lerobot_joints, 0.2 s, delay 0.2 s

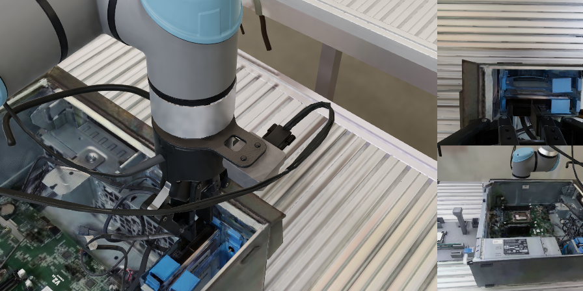R joints 93 -76 95 -108 -91 -178, 564 157 189, -2 -1 -100, 0 -100 1, 24. Camera 825 -116 729, -43 52 -74, 77 64 0
{"j1.pos": 92.7, "j2.pos": -75.8, "j3.pos": 95.2, "j4.pos": -108.4, "j5.pos": -90.9, "j6.pos": -178.2, "grip.pos": 29}

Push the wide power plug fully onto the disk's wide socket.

{"j1.pos": 92.7, "j2.pos": -75.4, "j3.pos": 95.7, "j4.pos": -109.1, "j5.pos": -90.8, "j6.pos": -178.2, "grip.pos": 0}
